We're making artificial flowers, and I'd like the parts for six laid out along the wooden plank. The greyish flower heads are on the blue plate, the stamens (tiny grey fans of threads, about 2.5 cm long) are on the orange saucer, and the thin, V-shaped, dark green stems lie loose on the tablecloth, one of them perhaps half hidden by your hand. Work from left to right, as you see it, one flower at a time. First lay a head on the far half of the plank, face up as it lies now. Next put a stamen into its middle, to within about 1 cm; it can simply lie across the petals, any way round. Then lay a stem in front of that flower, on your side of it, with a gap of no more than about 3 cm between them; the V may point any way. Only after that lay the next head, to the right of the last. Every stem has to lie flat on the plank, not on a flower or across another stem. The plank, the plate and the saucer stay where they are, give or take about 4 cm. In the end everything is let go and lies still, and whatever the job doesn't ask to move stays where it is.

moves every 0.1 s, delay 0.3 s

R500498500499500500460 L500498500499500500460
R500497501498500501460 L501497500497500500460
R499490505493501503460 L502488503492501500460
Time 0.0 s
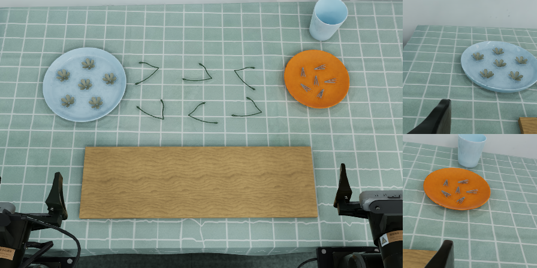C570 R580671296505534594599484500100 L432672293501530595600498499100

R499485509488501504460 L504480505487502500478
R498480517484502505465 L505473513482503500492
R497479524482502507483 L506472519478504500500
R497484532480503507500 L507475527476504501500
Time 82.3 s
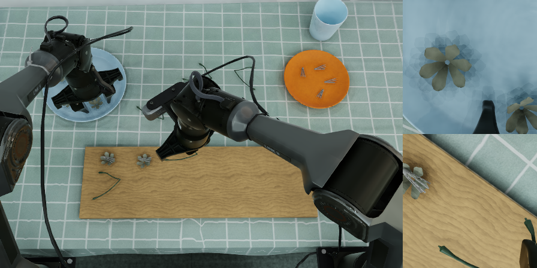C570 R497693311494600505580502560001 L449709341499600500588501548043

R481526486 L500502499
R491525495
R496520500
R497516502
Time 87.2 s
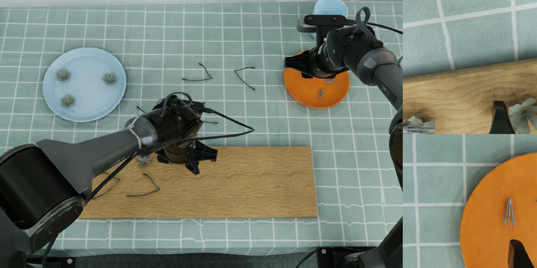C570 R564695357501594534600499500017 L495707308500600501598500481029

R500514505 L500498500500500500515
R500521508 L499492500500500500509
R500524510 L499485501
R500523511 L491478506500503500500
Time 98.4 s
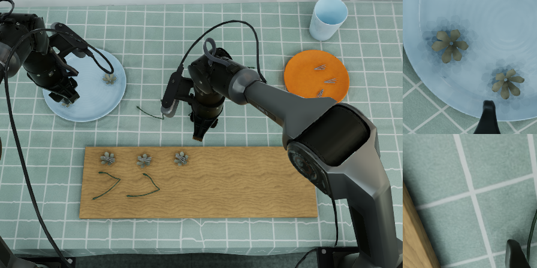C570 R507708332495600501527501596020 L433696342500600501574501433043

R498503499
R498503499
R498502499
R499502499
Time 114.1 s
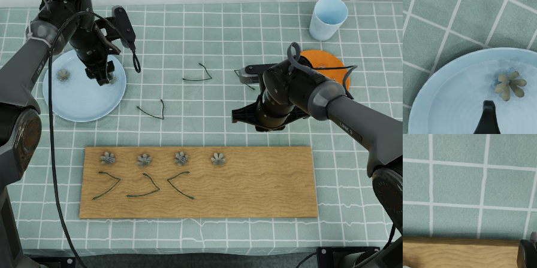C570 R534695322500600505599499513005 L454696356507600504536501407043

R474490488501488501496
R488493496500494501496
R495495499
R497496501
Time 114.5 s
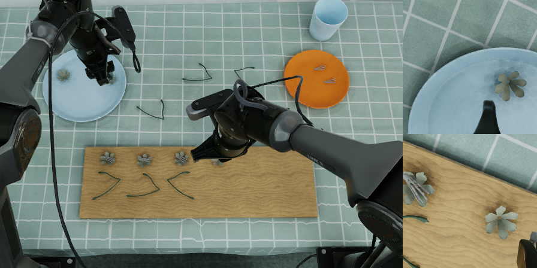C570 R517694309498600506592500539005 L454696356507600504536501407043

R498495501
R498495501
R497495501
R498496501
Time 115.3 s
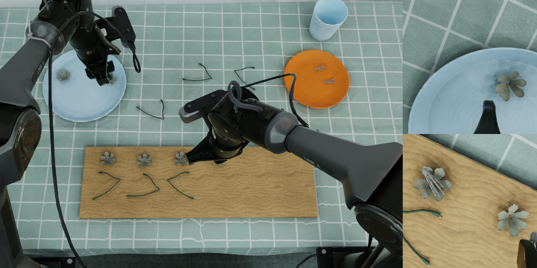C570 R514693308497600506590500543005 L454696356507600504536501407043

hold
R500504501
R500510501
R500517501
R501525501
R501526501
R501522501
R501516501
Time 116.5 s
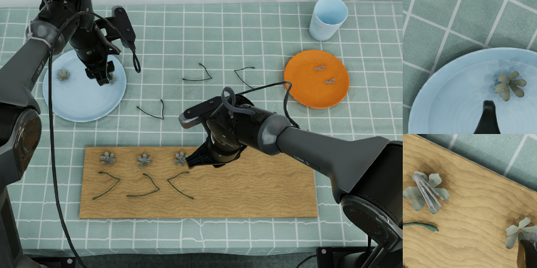C570 R514700308497600505590501544005 L454696356507600504536501407043

R502506500
R502506500
R502505500
R501503500
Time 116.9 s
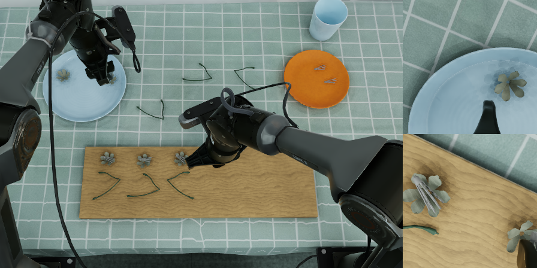C570 R514700308497600505590501544005 L454696356507600504536501407043

hold
hold
R500499500500501499514
R500499500500501499511
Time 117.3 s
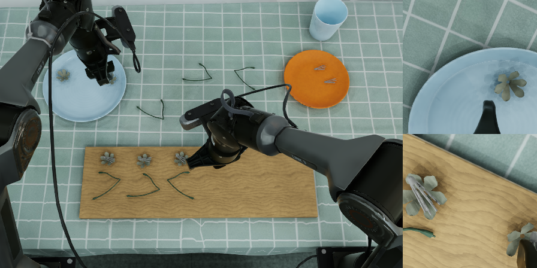C570 R514702308497600505590501544005 L454696356507600504536501407043

R501494500500501500506
R501489500
R503484508501498500500
R507478516501497500500
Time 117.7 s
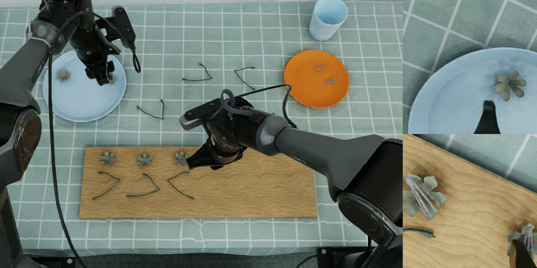C570 R514702308497600505590501543015 L454696356507600504536501407043

R513477534502493501507
R519479548503490501507
R523485559503488502500
R526492562503487501500
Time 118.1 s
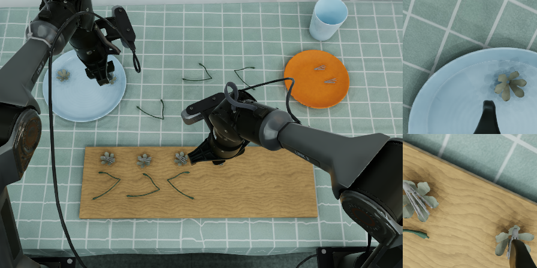C570 R516699312497600505590500544016 L454696356507600504536501407043

R526496562502486501500
R526497562502485501500
R523496557502486501500
R520496551502488500500
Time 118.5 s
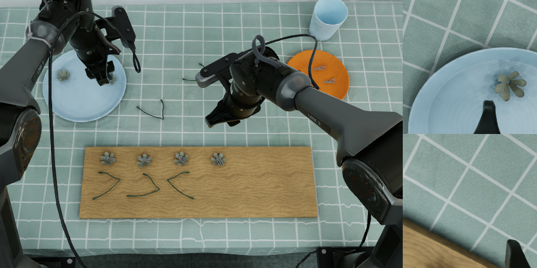C570 R523695332494599509584500555020 L454696356507600504536501407043

R513496533501492500500
R507496519500494500500
R502496507499497500500
R500496502
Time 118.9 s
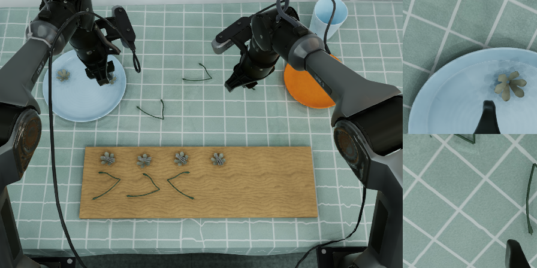C570 R530695352492599511576499565020 L454696356507600504536501407043

R499497500
R499497500
R499497500
R499496500
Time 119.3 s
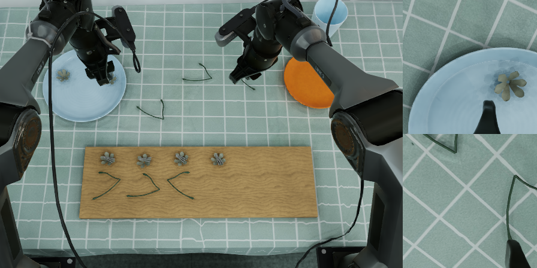C570 R532695355492599511573499568021 L454696356507600504536501407043

R499497500
R500498500
hold
hold
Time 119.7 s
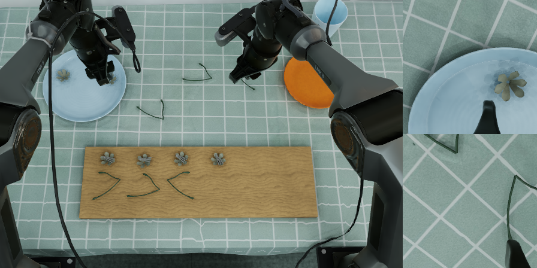C570 R531695355492599510573499568021 L454696356507600504536501407043

hold
R499506501
R498514502
R497523502
R495531503
R495532503
R495530503
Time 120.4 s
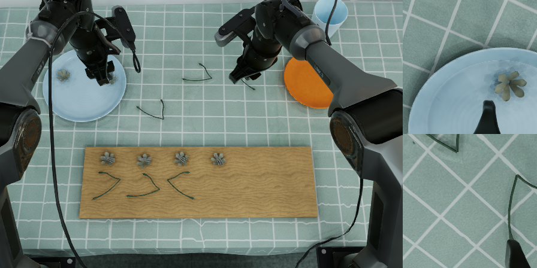C570 R531696355492599509573500568021 L454696356507600504536501407043

R495523502
R496518501
R496511500
R497507499
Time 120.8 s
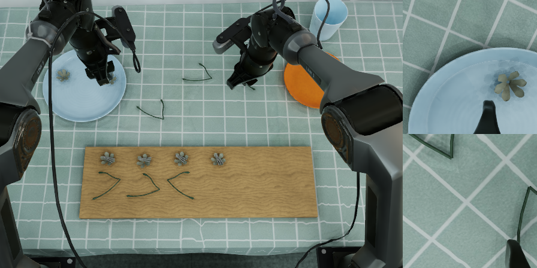C570 R531705356492599509573500568021 L454696356507600504536501407043

R497505499
R497504499
R497504498
R497504498
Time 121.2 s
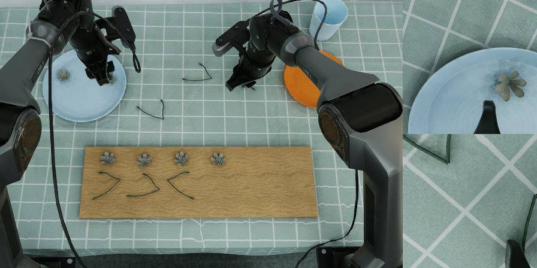C570 R531708357492599509574500568021 L454696356507600504536501407043

R498503499
R499502499
hold
hold
hold
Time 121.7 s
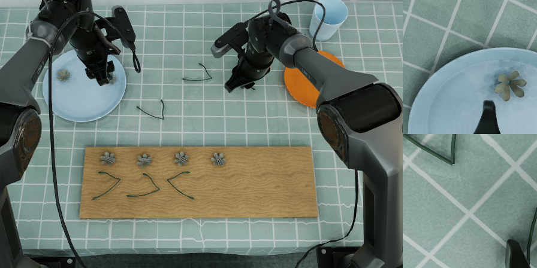C570 R530709356492599510573500568021 L454696356507600504536501407043

R500500500500501501479
R500500500500501501479
R500500500500501500492
hold
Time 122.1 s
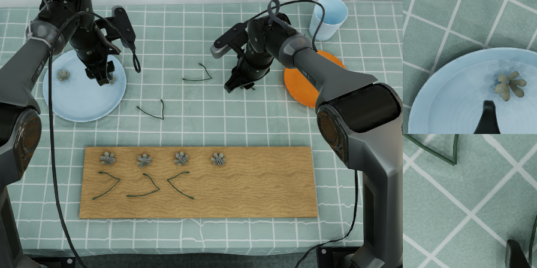C570 R530709356491599510573500568014 L454696356507600504536501407043

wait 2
R501495499
R502489498
R503478497
R504467496
R504461496
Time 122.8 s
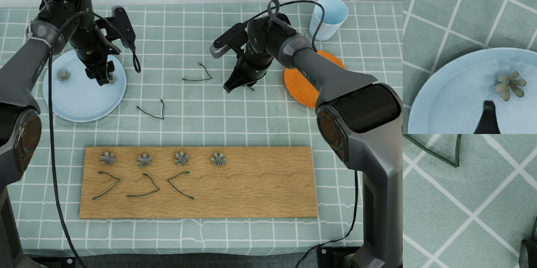C570 R530709356491599510573500568002 L454696356507600504536501407043

R504460497
R504469500
R504477501
R503485502
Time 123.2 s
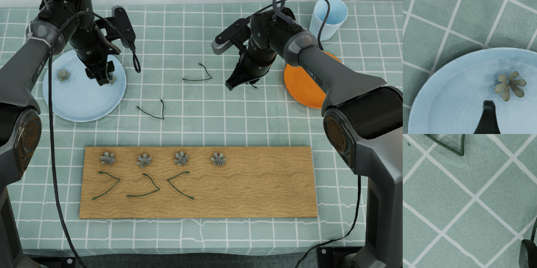C570 R530702354491599509573500568002 L454696356507600504536501407043

R502489502
R502489503
R502489503
R502489503
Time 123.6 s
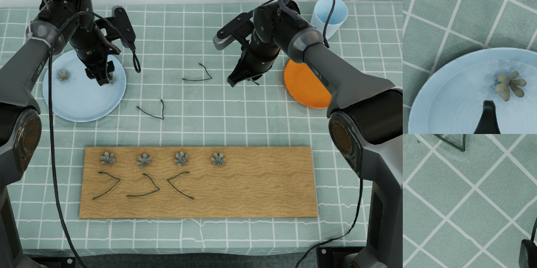C570 R530697354491599509573500568002 L454696356507600504536501407043

R502489504
R501491503
R501495502
R501498501
hold
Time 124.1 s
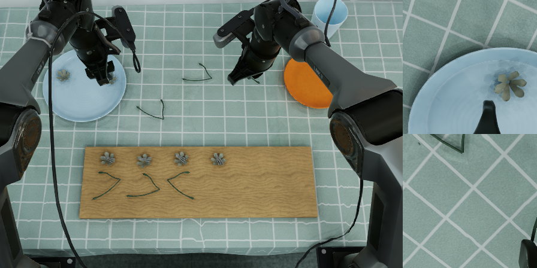C570 R531695354491599510574500568002 L454696356507600504536501407043

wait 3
R499501496 L500506500
R498501492500498500498 L500513499
R494502475500496500498 L500521499
R488503459499493500498 L500527499
R481504444500491500498 L501528501
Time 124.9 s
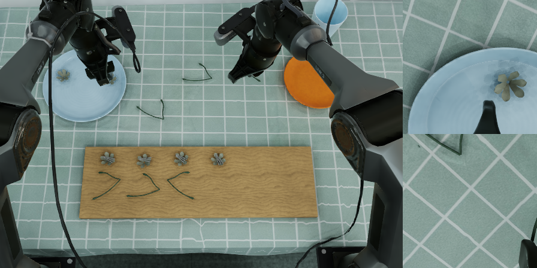C570 R531694354491599510574500567002 L454697356507600504536501407043

R477504435501489500498 L502526501
R477504431501489501498 L502520502
R478504430501489501498 L501515501
R478504430501489501498 L501508501
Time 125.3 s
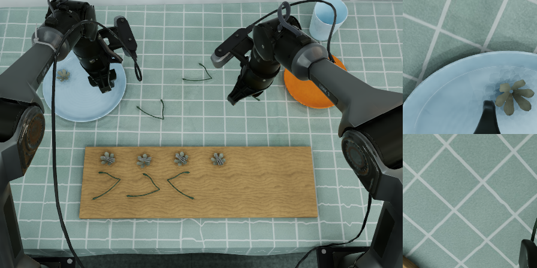C570 R529694340491599507569501572002 L454704355507600502536500407043

R478504430501489501498 L501505501
R478509432501490501498 L501503501
R478514433501490500498 L500503501
R482520447501492500498 L500502501
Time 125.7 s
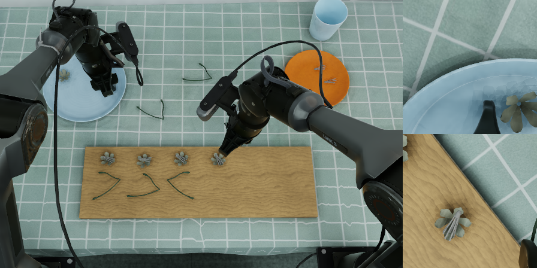C570 R522694315490599506559501581002 L454708355507600503536500407043

R486523460501494501498 L501502501
R491523479501497501498 L501502500
R494522490
R497520497
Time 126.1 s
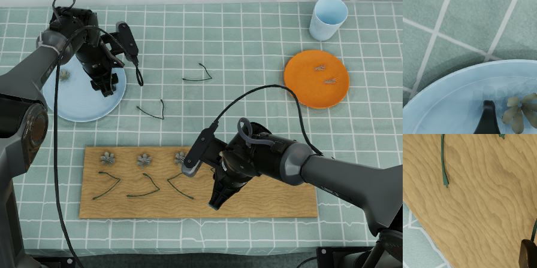C570 R517697296490599505550501587002 L454709355507600503536500407043

R499518498
R500513498
R501510497
R502508497
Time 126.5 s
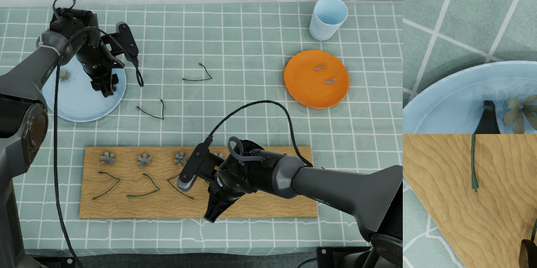C570 R514702291488599506548500588002 L454709355507600503536501407043

R502508497
R502508496
R502508496
R502506497
R501503499
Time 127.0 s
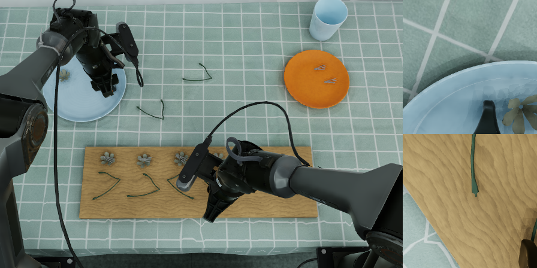C570 R514704291488599507548500587002 L454709355507600503536501407043

hold
hold
hold
R500499500500500500514 L500500500500499500479
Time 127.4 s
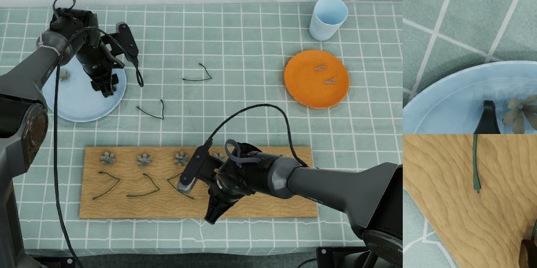C570 R515705291489599506548500588002 L454709355507600503536501407043

R500498500500500500511 L500500500500499500479
R501492499500500500506 L500500500500499500489
R502485499 L500500500500500500491
R508477503499506500500 L500500500500500500491
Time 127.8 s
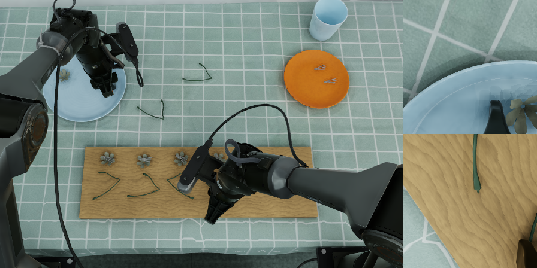C570 R515705291489599506548500588005 L454709355507600503536501407033

R514472508499512501500 L500500500500500500491
R524473520498524501506 L500495500
R533476530497535502506 L499490500
R539483536496543502500 L502480497
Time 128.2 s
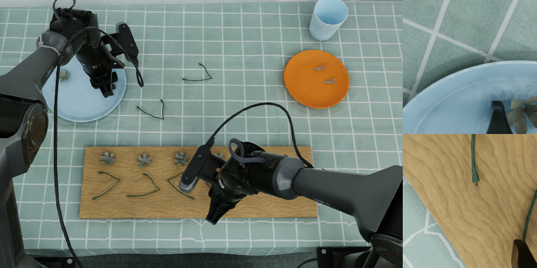C570 R516703291489599506549500587012 L454709355507600503536501407031

R541488539496547503500 L506470495
R540492540497548504500 L523464484500502500490
R540493540497549504500 L540464474500504500490
R540493540497549505500 L559474463500506500490
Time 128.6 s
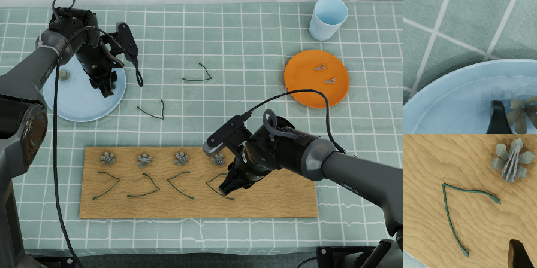C570 R525697300491599507574502567017 L454708355507600503536501407031

R541494540497549505500 L568485455499506501490
R541496539497549505500 L571493451499506501490
R541497539497549505500 L572496451499506501490
R541497539497549505500 L571495453500506501490
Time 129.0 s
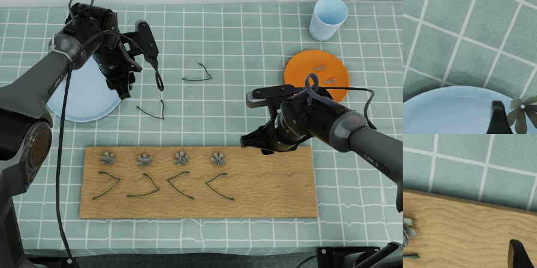C570 R539696314493599510598505519017 L465698350508600505532502405031

R541497539497549505500 L571495454501506501490
R541496539498549505500 L571494455501506500490
R542496539498549506500 L571496455500506501490
R542496539499550506500 L569502456500506501490
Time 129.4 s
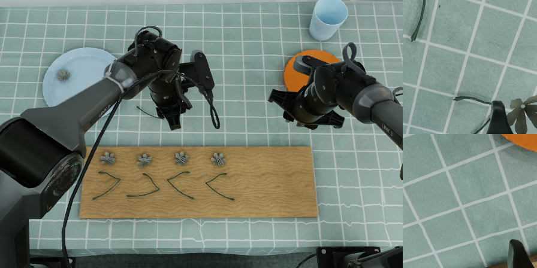C570 R555695330495599512591510459017 L494697332509600502524500403031

R542496539499550506500 L567507457500506501490
R538496535499545506500 L554513465500505502490
R534496531500540506500 L541515473500503502490
R523497520500528505500 L522515486
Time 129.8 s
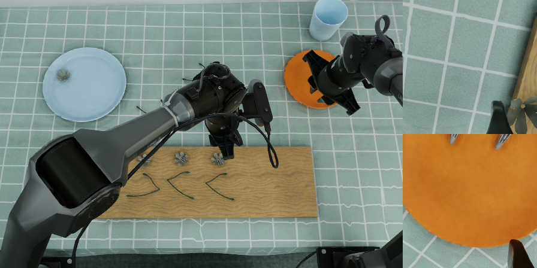C570 R569695345497599514555513418017 L520698317510600502516500401031

R514497512499518503500 L509514495
R506497505499509502500 L502510501
R502497501499505502500 L501506503
R501497500499502502500 L501502504
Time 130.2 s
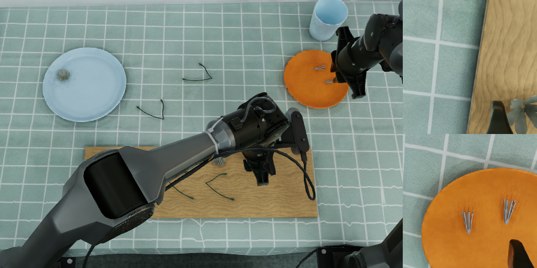C570 R579695355499599515517515403017 L533704308509600500511499401031

R501496500 L501500504
R500496500 L500499504
R500496500 L500499504
R500497500 L501499504
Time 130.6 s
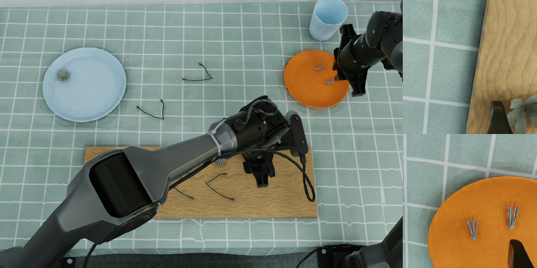C570 R580696356499599515512515402017 L533706308507600499512498401031

L501499503
L501498503
L501498502
L501498502
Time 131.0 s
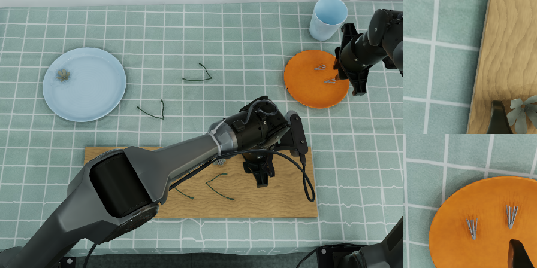C570 R580695355498599514511514402017 L533706308507600500512499401031

hold
hold
hold
hold
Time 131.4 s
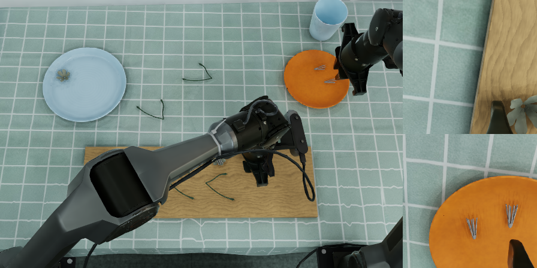C570 R580695355498599514511514402017 L533706309507600501512500401031

hold
R499507501 L500499500500500500514
R499513502500499500500 L500498500500500500513
R498522503500497499500 L499492500500500500509
R497528504501496499500 L498487499
R497529504501497500500 L490480502500495501500
R497527503 L482475506500489501500
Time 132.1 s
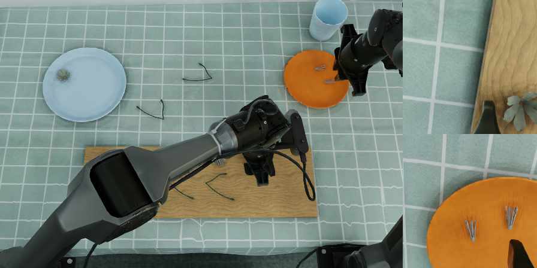C570 R580696356497599513512514402017 L533706309507600501512500401043

R497521503 L465477514499478502500
R497516502 L450482521498468504500
R497510501 L439491526497460505500
R497506500 L436497527498457505500
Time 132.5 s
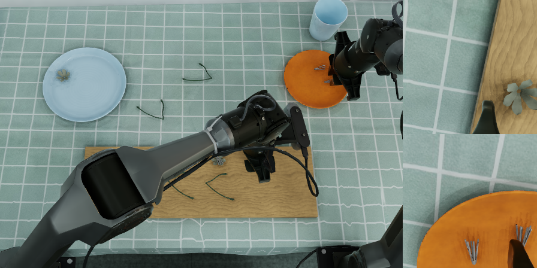C570 R580705357497599513514514402017 L532700310509600503519501402043

R497504499 L436500527499456505500
R497504499 L437501527500456504500
R497504499 L439500529501456503500
R497504500 L440500529502456502500
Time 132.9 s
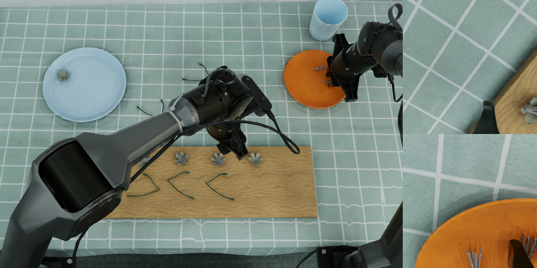C570 R580707357497599514514514402017 L516696317504600503553501415043

R498503500 L440500529503456502500
R499502500 L439500528503456502500
L439499528504456502500
L439499528504455502500
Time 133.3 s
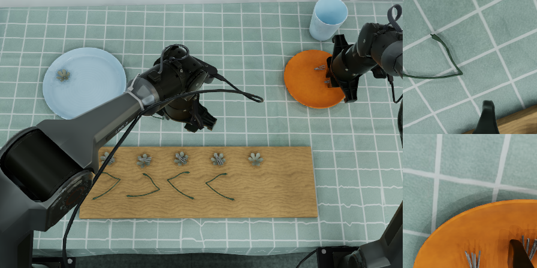C570 R580707357497599514514514402017 L495697327497600504588504452043

L439499527505456501500
L438500527506456501500
L438500527506456501500
L439500527506456501500
